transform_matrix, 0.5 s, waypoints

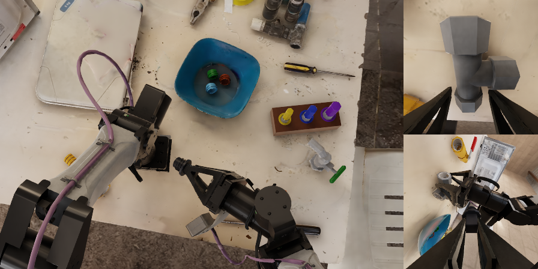R 273 50 149, 41 89 -22, -23 33 91, 18. L 301 160 27, 0 0 -100, 10 -99 0, 61. Camera 142 12 990, 23 4 -97, 17 -99 0
right matrix: -0.882 -0.233 0.410 0.273 0.323 0.335 0.885 0.050 -0.344 0.913 -0.220 0.149; gripper: 0.018
left matrix: 0.995 0.101 0.003 0.301 0.101 -0.995 -0.001 0.160 0.003 0.001 -1.000 0.027; gripper: 0.061

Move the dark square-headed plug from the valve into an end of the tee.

right matrix: -0.881 -0.232 0.412 0.274 0.325 0.337 0.884 0.050 -0.344 0.913 -0.221 0.149; gripper: 0.000
left matrix: 0.994 0.108 -0.006 0.297 0.108 -0.994 0.000 0.163 -0.006 -0.001 -1.000 0.021
